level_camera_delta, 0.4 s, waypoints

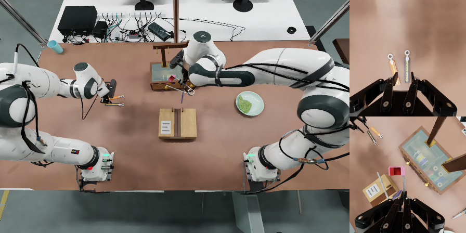R 44 784 525, -17 98 6, 58 5 81, 6. L -469 956 509, 2 100 1, -6 1 -100, 44. Camera 1027, -1 93 37, 100 1 0

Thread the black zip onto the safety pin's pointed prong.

R500500500500500500494 L491538494500500502499
